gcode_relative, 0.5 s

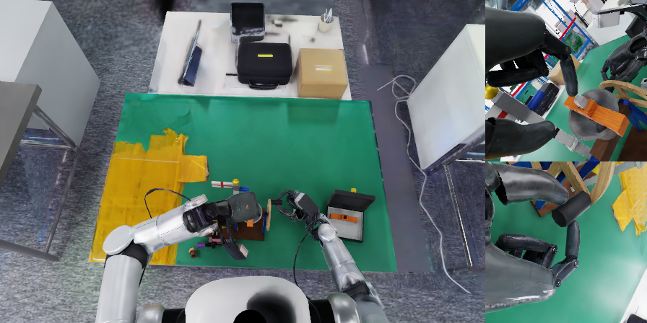R 444 -138 146, 8 97 -21, 99 -10 -9, 20, tips 66 134 62, 40 128 140, 26 99 68, 2 107 71, -20 113 68. L 366 -6 267, 28 -5 -96, 7 100 -3, 34, tips 52 -123 93, 6 -133 148, -8 -97 68, -29 -99 69, -49 -98 67. Camera 79 14 1326, 41 -2 -91, -3 -100 1

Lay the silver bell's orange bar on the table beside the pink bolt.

T1 G91 G1 X0.0 Y0.0 Z0.0 A0.0 B0.0 C0.0 S0.0
T2 G91 G1 X8.4 Y-14.5 Z-15.4 A1.3 B1.0 C-0.9 S38.5
